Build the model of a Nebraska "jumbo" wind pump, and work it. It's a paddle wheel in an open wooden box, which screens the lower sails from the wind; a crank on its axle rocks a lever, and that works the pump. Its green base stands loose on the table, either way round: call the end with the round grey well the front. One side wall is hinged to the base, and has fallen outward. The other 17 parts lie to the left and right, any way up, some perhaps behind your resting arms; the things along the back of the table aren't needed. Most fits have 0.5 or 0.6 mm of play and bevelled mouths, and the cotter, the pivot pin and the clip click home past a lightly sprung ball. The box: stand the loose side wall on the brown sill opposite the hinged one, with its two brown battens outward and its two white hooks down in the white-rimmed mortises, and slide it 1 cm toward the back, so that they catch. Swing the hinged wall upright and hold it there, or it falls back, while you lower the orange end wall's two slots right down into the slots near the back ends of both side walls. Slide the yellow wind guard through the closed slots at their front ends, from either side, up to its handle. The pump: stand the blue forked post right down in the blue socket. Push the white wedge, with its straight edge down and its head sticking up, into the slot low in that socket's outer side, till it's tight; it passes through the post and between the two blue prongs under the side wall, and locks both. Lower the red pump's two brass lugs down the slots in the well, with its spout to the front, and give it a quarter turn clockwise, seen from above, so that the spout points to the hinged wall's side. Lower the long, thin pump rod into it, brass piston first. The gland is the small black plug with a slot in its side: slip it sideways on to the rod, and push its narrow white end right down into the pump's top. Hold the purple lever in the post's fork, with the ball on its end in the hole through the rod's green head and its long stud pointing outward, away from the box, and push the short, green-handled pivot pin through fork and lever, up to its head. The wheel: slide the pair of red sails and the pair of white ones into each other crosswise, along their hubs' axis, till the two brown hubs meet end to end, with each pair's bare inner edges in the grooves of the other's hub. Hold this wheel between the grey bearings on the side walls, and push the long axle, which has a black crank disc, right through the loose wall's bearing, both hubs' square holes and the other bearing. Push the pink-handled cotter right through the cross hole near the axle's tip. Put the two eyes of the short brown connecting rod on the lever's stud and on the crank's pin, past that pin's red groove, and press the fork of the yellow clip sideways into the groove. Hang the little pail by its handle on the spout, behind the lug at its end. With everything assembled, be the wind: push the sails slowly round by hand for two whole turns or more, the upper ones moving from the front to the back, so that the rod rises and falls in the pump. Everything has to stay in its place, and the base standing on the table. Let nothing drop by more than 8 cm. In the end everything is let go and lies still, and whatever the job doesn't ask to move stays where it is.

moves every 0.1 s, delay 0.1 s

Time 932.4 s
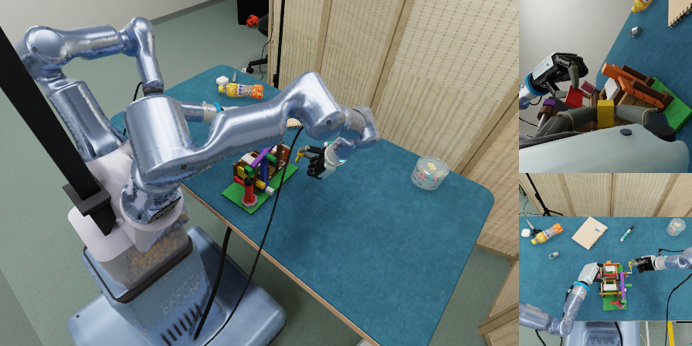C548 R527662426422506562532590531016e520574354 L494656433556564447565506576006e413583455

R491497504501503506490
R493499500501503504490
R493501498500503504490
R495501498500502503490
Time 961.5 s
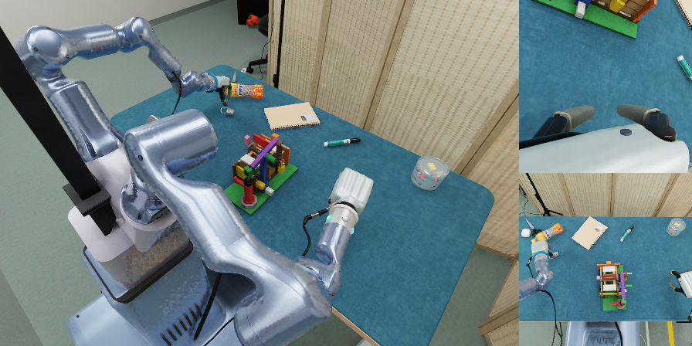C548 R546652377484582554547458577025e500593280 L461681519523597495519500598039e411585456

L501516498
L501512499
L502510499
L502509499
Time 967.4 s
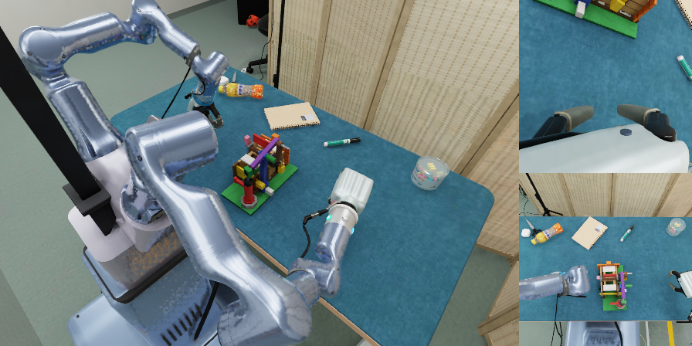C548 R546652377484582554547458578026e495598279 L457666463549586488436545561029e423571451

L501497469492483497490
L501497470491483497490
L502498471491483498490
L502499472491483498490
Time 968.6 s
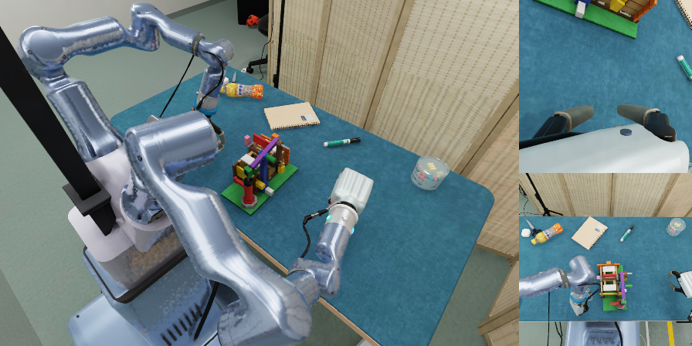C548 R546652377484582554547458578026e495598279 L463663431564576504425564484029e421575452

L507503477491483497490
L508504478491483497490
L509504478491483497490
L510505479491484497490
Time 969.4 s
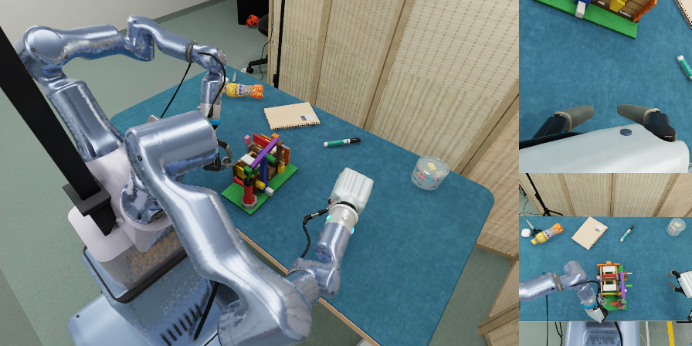C548 R546652377484582554547458578026e495598279 L470666416565574518447561441029e415583454

L506510489495491498490
L503507494497495499490
L501508496
L501509497
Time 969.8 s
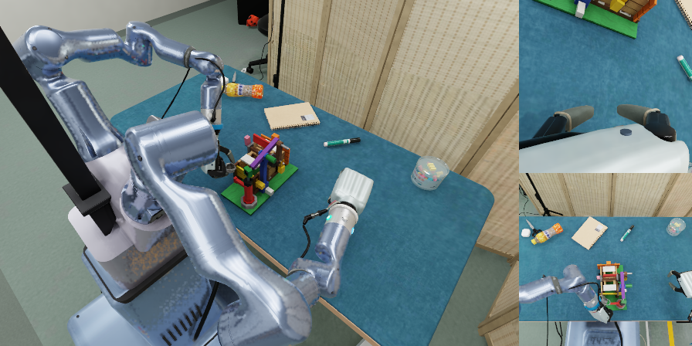C548 R546652377484582554547458578026e495598279 L472669413565574520453559434029e414587454

L501509496
L501508496
L501508496500499500490
L501508497
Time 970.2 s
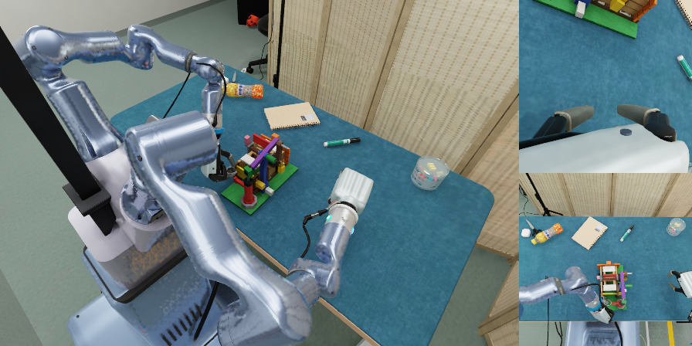C548 R546652377484582554547458578026e495598279 L472672411565574520454559433029e415589453

L501507497
L500505499
L500503499
hold
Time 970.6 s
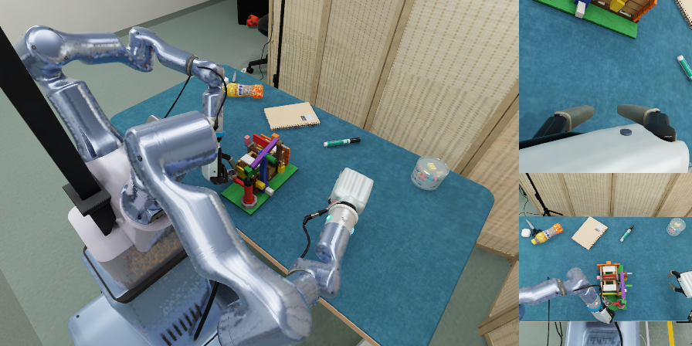C548 R546652377484582554547458578026e495598279 L473673411564574520454559433029e415590452

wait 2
L501502499499500499490
L503503498498500499490
L502503499
hold
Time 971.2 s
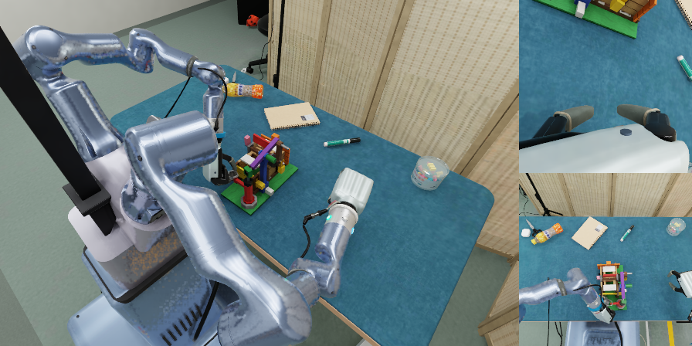C548 R546652377484582554547458578026e495598279 L473674411565573520455558433029e415590452

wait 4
L499499500
L499498500
hold
hold
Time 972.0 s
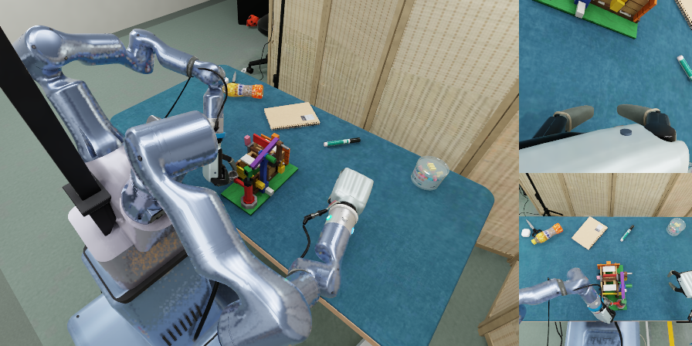C548 R546652377484582554547458578026e495598279 L473674410565573519455558432029e415591452

hold
hold
L501500501
hold
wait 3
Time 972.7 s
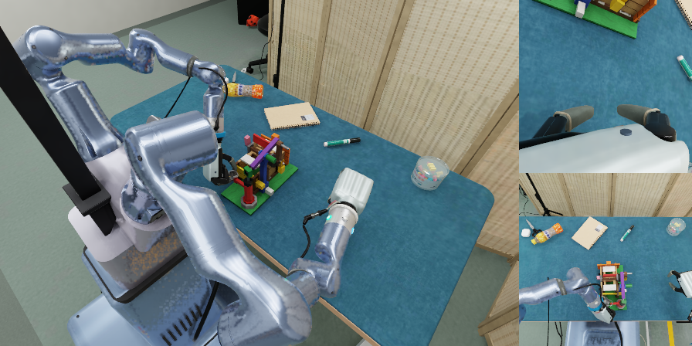C548 R546652377484582554547458578026e495598279 L473674411565573519455558432029e415591452

hold
L501502498500501501490
L502505496
L501504496
L501504496
L502505497
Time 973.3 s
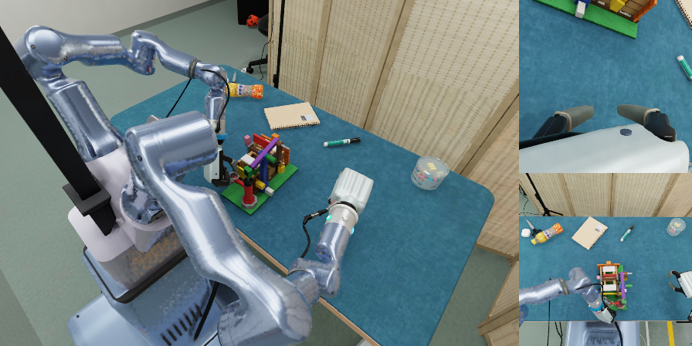C548 R546652377484582554547458578026e495598279 L474676409565574518454557432029e416591451

L501505498
L500503500
hold
hold
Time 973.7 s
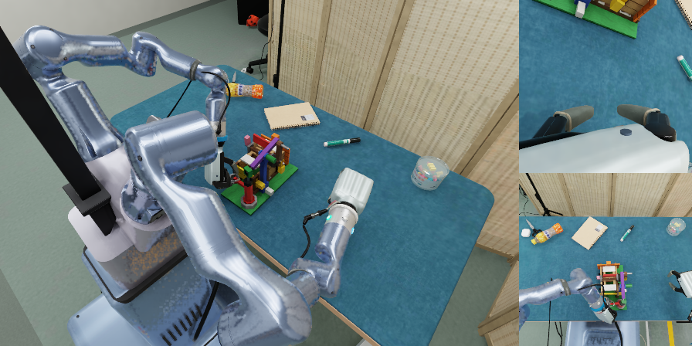C548 R546652377484582554547458578026e495598279 L475676408566573517454557432029e415594451

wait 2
L500503499494500497490
L500505499488500494490
L498505499485497494490
L498505499484497494490
L499505498484498494490
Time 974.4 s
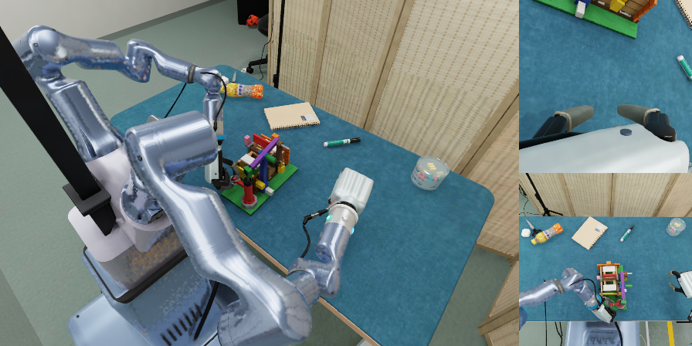C548 R546652377484582554547458578026e495598279 L475678408573568504459549423029e410599451

L499504498484498495490
L499503496484498495490
L499503496484498495490
L500502497490499498490
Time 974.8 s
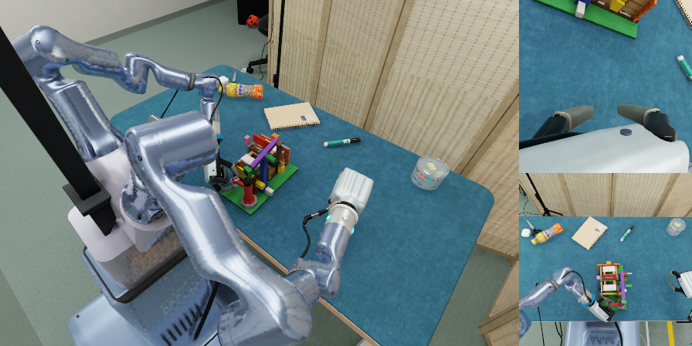C548 R546652377484582554547458578026e495598279 L475679407579560490463534413029e408605448

L500501498497499501490
hold
hold
hold
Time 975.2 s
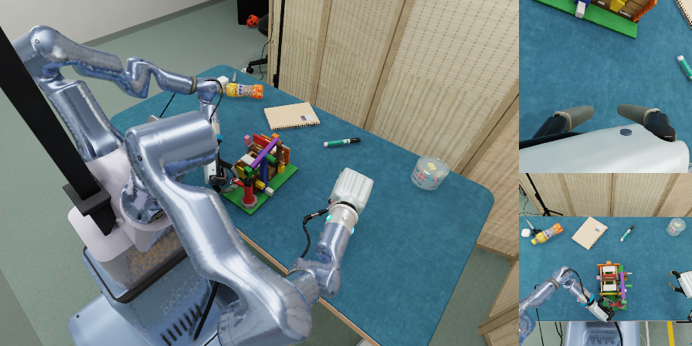C548 R546652377484582554547458578026e495598279 L475679406579560490463533413029e409607446

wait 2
L502500502
L505500503
L505500502
L503499500
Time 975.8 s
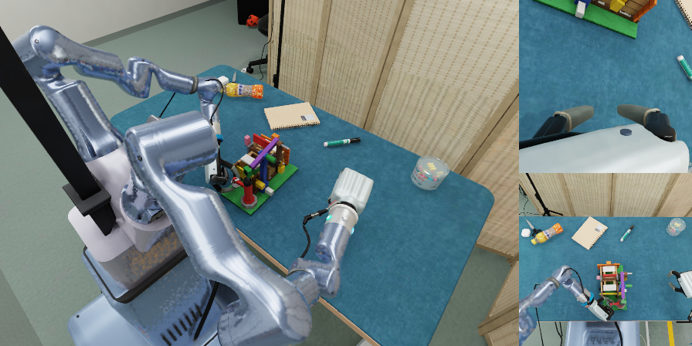C548 R546652377484582554547458578026e495598279 L476680407579561490463533413029e410606446

L503499500
L503499500
L503499500
L503499500
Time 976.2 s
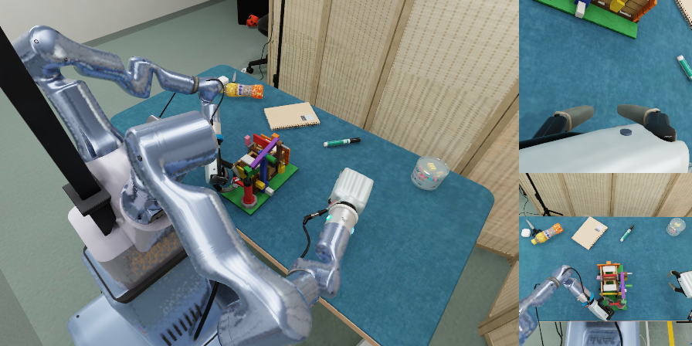C548 R546652377484582554547458578026e495598279 L476680407579561489463533413029e411606445

L502499500
L502499500
L502499501
hold
hold
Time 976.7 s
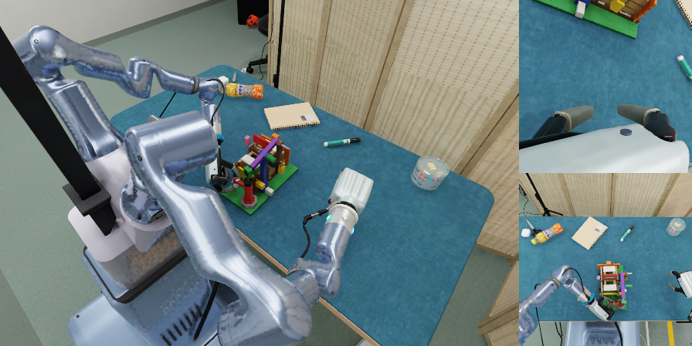C548 R546652377484582554547458578026e495598279 L476680407579561489463533413029e411606445

L501500501500499500519
L501500501500499500519
L501500501500500500515
L500500501500500500505
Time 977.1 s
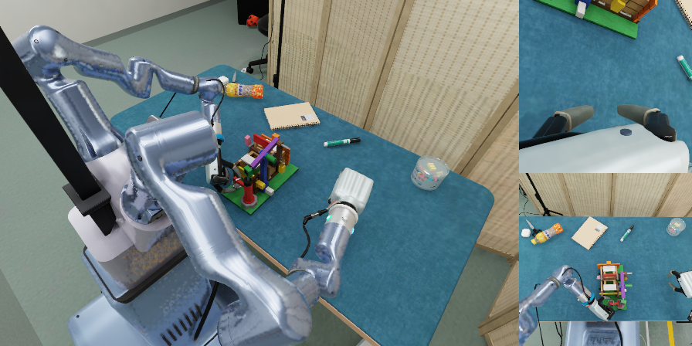C548 R546652377484582554547458578026e495598279 L477680407579561490464533413036e411606445

hold
hold
L498500499
L491495499
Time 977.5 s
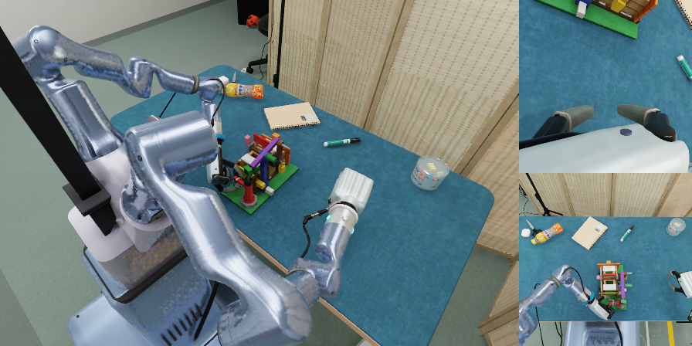C548 R546652377484582554547458578026e495598279 L477680407579560491464533413037e409606446

L486491500
L484490503
L484490503
L490494502
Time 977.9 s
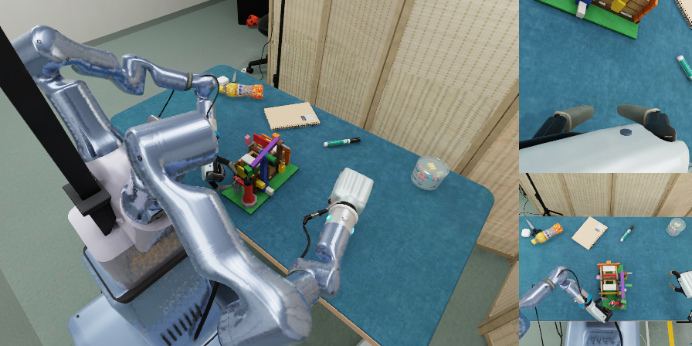C548 R546652377484582554547458578026e495598279 L471675408579561490464533413037e404606449

L496498501
hold
hold
hold
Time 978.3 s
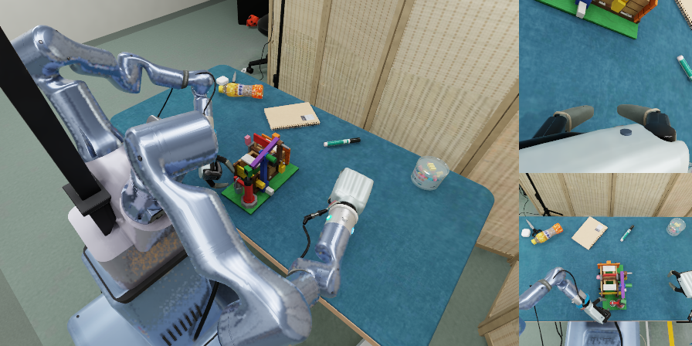C548 R546652377484582554547458578026e495598279 L471675408579560490464533413037e402605450

hold
hold
hold
hold
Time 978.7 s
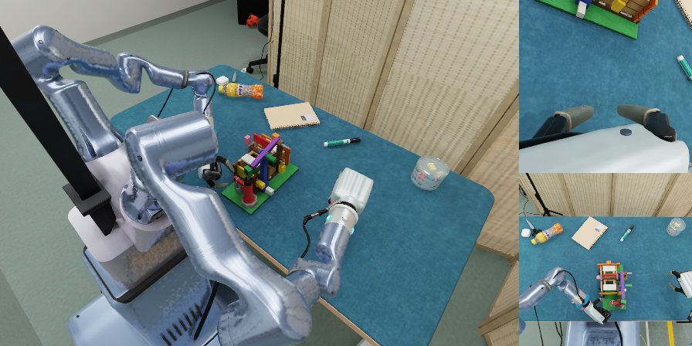C548 R546652377484582554547458578026e495598279 L471675408579561490464533413037e402605450

hold
hold
hold
hold
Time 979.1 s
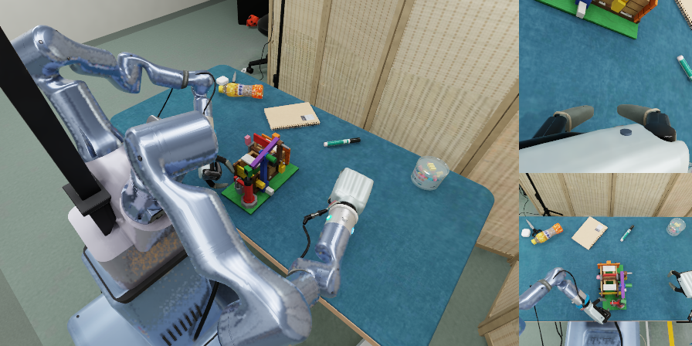C548 R546652377484582554547458578026e495598279 L471675408579561490464533413037e402605450

hold
hold
hold
hold
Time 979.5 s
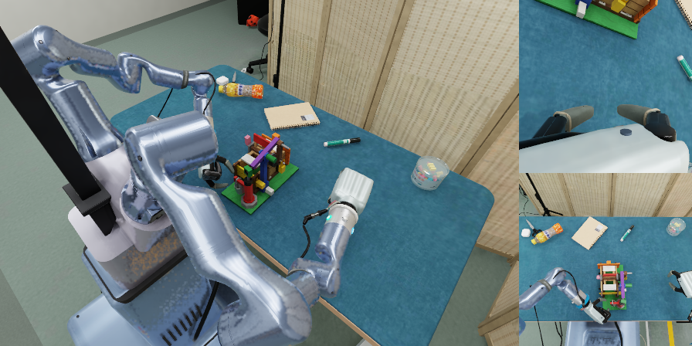C548 R546652377484582554547458578026e495598279 L471675408579561490464533413037e402605450

hold
hold
hold
hold
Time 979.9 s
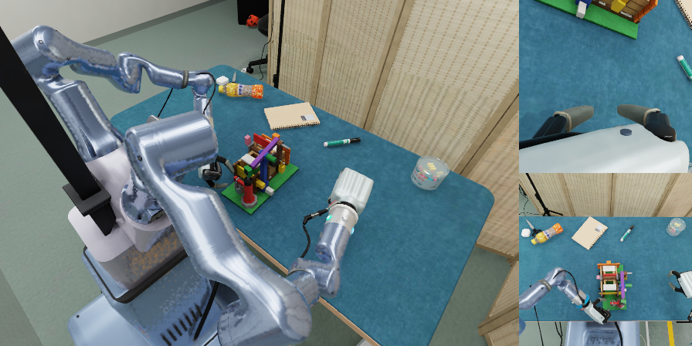C548 R546652377484582554547458578026e495598279 L471675408579561490464533413037e402605450

hold
hold
hold
hold
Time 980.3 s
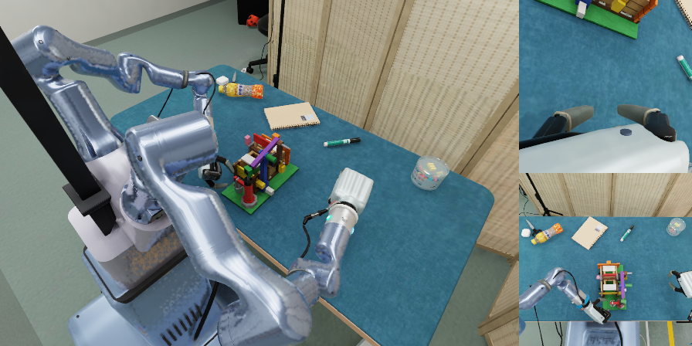C548 R546652377484582554547458578026e495598279 L471675408579561490464533413037e402605450

hold
hold
hold
hold
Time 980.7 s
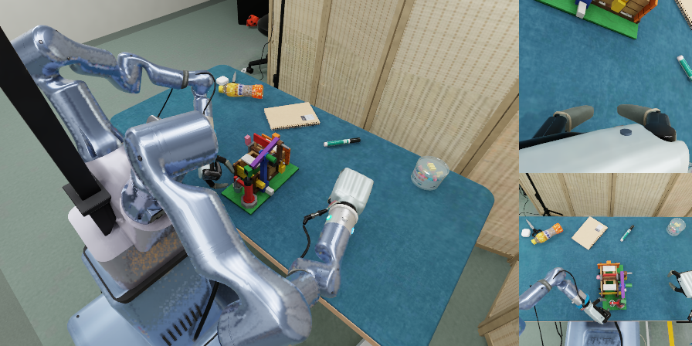C548 R546652377484582554547458578026e495598279 L471675408579561490464533413037e402605450

hold
hold
hold
hold
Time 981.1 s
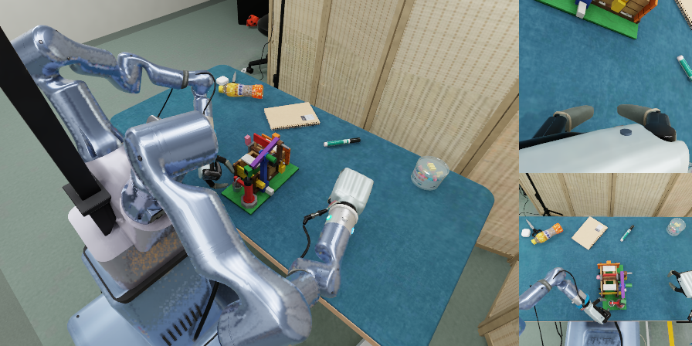C548 R546652377484582554547458578027e495598279 L471675408579561490464533413038e402604451

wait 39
Le504488507
Le508480510
L501500502
hold
L501500502
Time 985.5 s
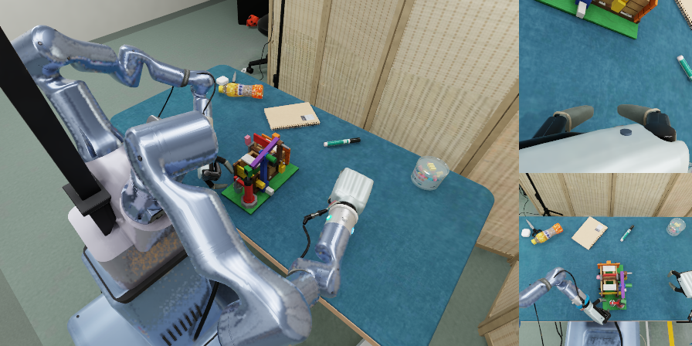C548 R546652377484582554547458578027e495598279 L471675408579561490463533413038e403601452

hold
hold
hold
hold
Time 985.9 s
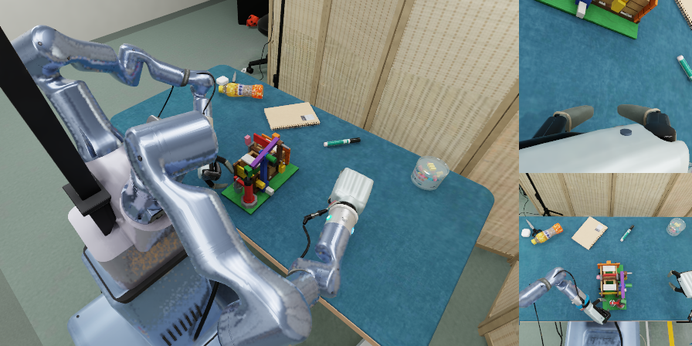C548 R546652377484582554547458578027e495598279 L471675408579561490464533413038e403601453

hold
hold
hold
L498497497495495501496
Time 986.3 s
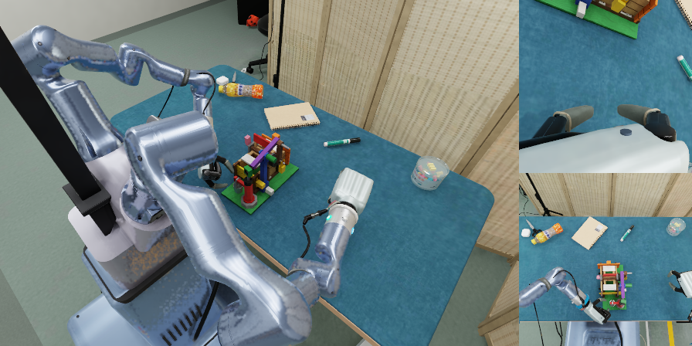C548 R546652377484582554547458578027e495598279 L471675408579561490464533413038e402601453

L496493494491489502500
L494491494489486503495
L495491495488486503500
L497491497488485503494
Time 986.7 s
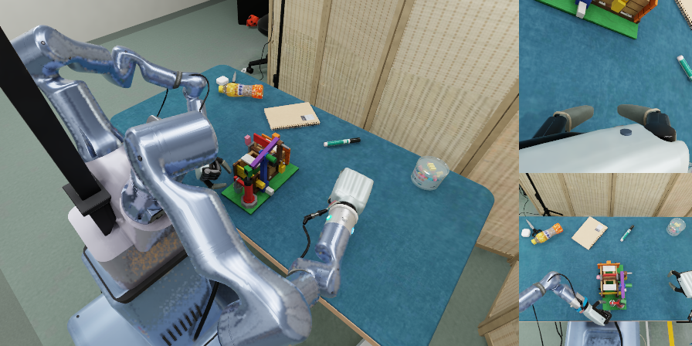C548 R546652377484582554547458578027e495598279 L469672406578563494478519404036e394603453

L498491497488485503500
L499490498488485503494
L500491500487485503500
L502490501487485503494
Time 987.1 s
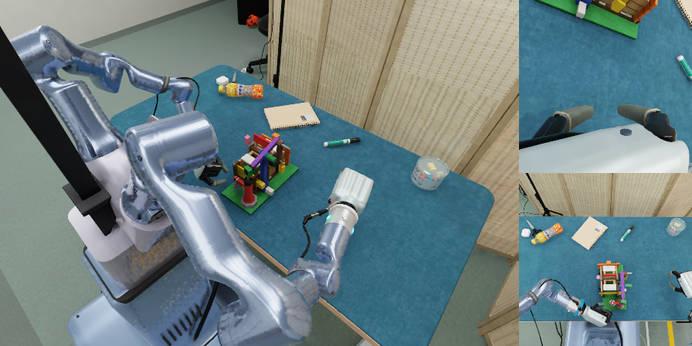C548 R546652377484582554547458578027e495598279 L469668405576566500498502400026e385607452

L502491502488485504500
L504490504488485503494
L505490505488484503495
L507490506487484503494
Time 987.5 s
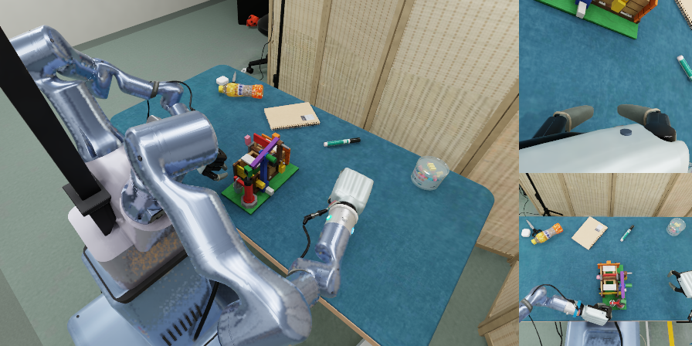C548 R546652377484582554547458578027e495598279 L470664407571570504522484404014e376611449

L508490507487485503500
L509491510488485503500
L510490510488485503500
L512490512488485503493
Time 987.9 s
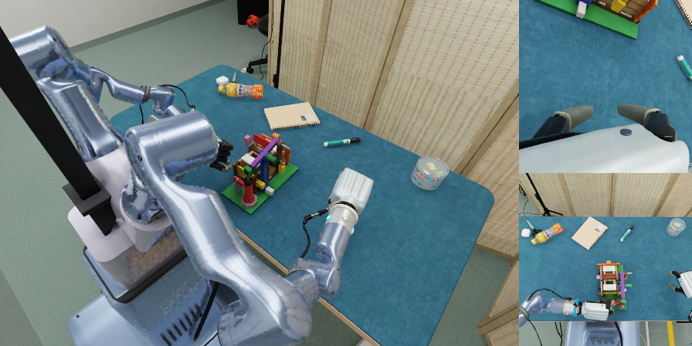C548 R546652377484582554547458578027e495598279 L474661410566575506542470414005e370614445

L513490513488485503493
L514490515488485503500
L515490516488485503500
L517490518488485503500
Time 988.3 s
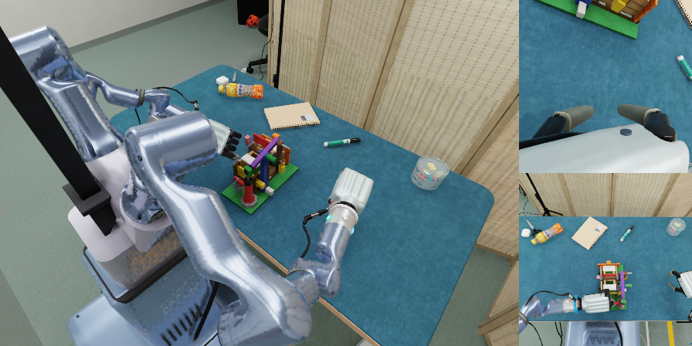C548 R546652377484582554547458578027e495598279 L479657416562578507558461429000e368616442

L517490518488485503500
L517490518489486502500
L515491516490488502500
L512493513492491502500
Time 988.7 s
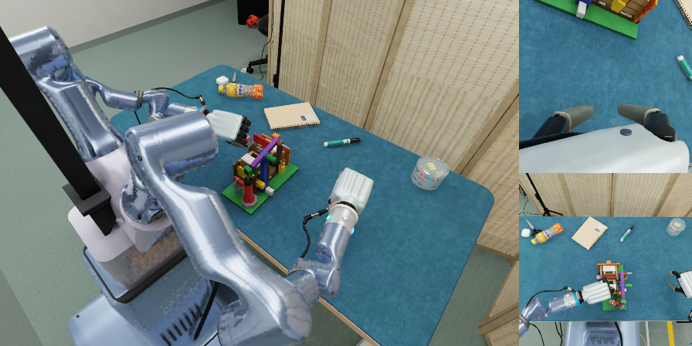C548 R546652377484582554547458578027e495598279 L486654423557582506572453449000e367618439

L510495510494493501500e502507492
L509496508496495501500e502507491
L507496507497496500500
L505496506498496500500
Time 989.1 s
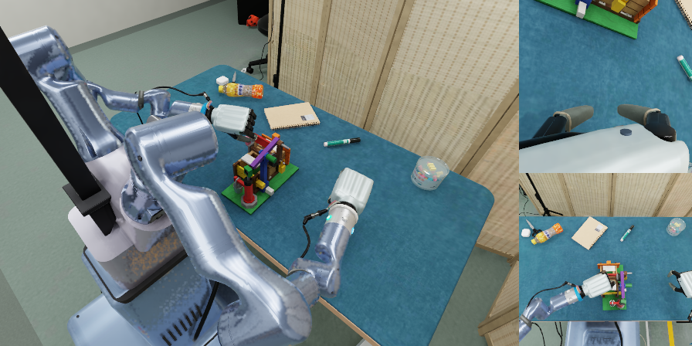C548 R546652377484582554547458578027e495598279 L489652427555583505576452457000e368620437

L505498505497496501500
L505498505497496501500
L505497505497497500500
L504496503497498500500
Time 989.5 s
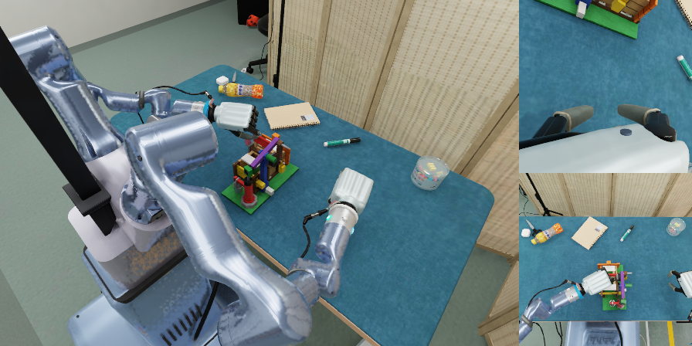C548 R546652377484582554547458578027e495598279 L491652429554584505579451462000e369620436

L503498501
L501498500
L501498499
hold
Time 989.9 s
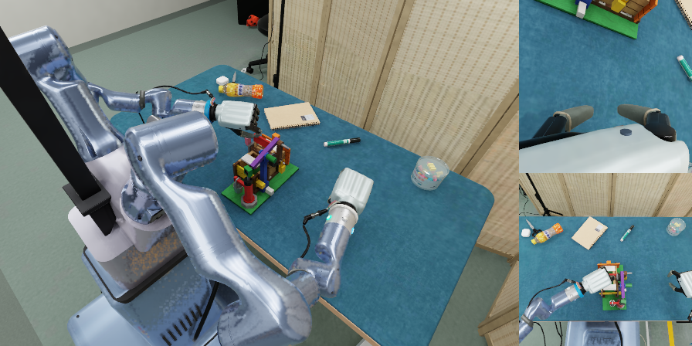C548 R546652377484582554547458578027e495598279 L491651429554584504579451463000e370621436

hold
L501509500
L501519500
L505515505
L510504510
L512499513
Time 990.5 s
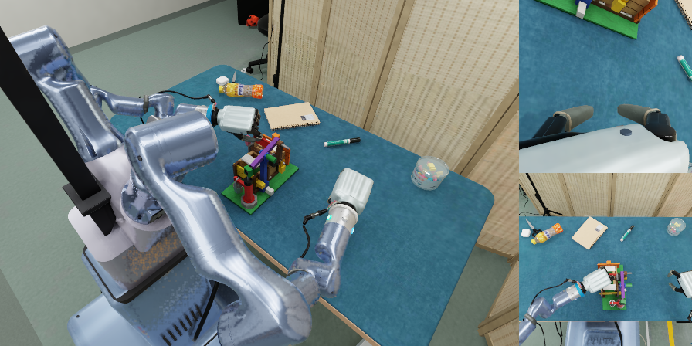C548 R546652377484582554547458578027e495598279 L493656431554584504579451464000e373622435

L512500513
L512503512
L512504512
L511507511
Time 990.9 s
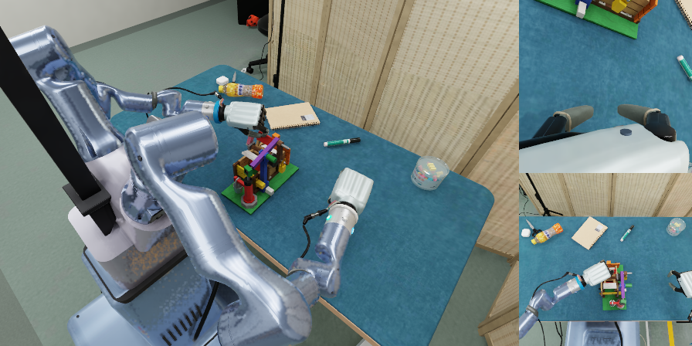C548 R546652377484582554547458578027e495598279 L498657437554584504579451464000e379621438

L511509511
L510511509
L509512508
L505507503
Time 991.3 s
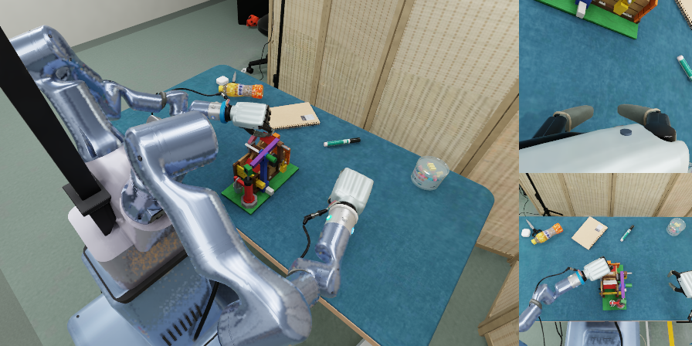C548 R546652377484582554547458578027e495598279 L502662442554584504579451464000e385621439

L502502499
L500477497
L498454497
L487466489e470498503
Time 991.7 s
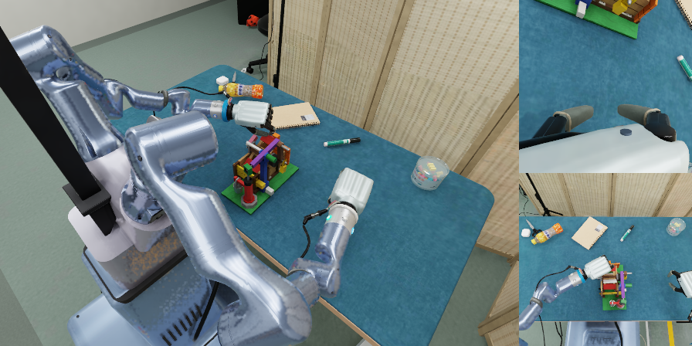C548 R546652377484582554547458578027e495598279 L502653440554584502579450464000e383620439

L477492481e468506489
L476504477
L484502484
L487502488
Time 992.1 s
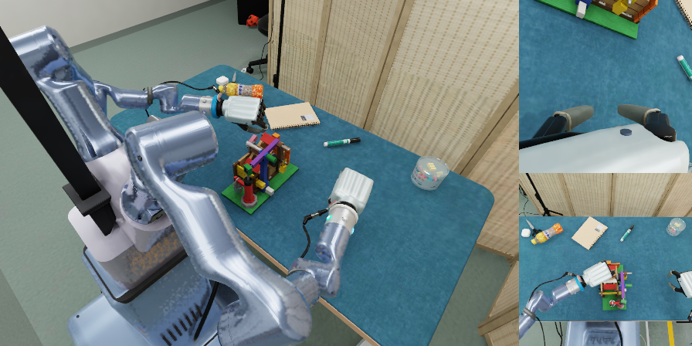C548 R546652377484582554547458578027e495598279 L495650432554584503579451463000e373621437

L487502487
L487501486
L490501490
L492502493
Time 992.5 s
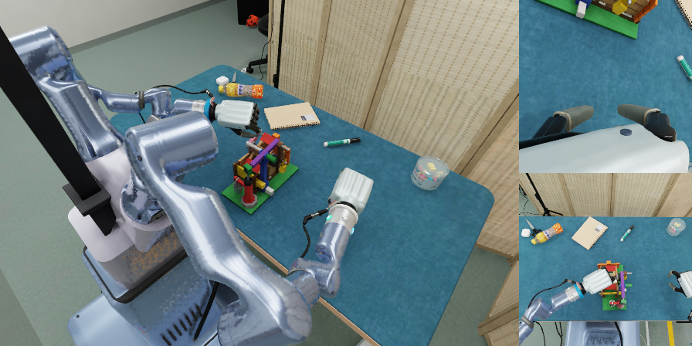C548 R546652377484582554547458578027e495598279 L491650427554584503579450464000e368622434

L493502494
L493502495
L494501495
L494502495
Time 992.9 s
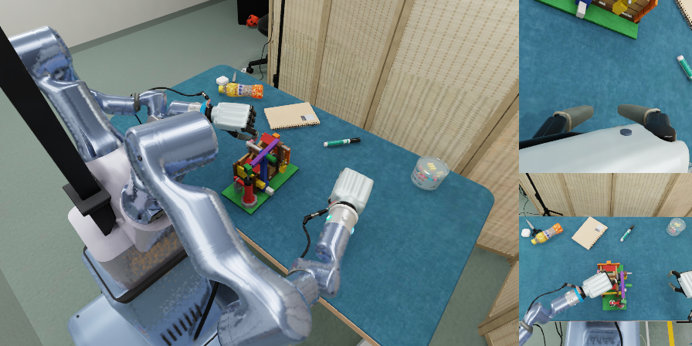C548 R546652377484582554547458578027e495598279 L488650424554584503579450464000e365622433

L494501495
L496501497
L498502500
L499502501
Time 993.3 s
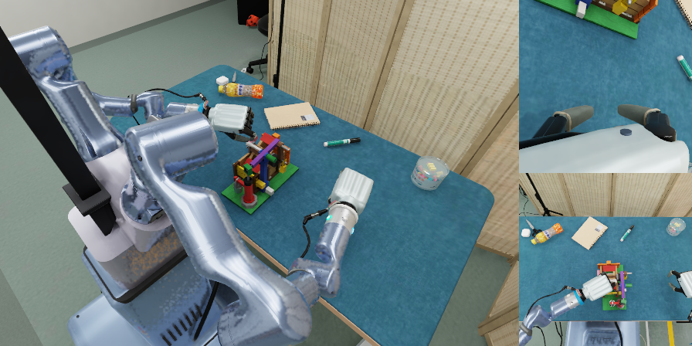C548 R546652377484582554547458578027e495598279 L487650423554584504579451464000e364622431

L499502501
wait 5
L499509499
L499518499
L500523499
L501523499
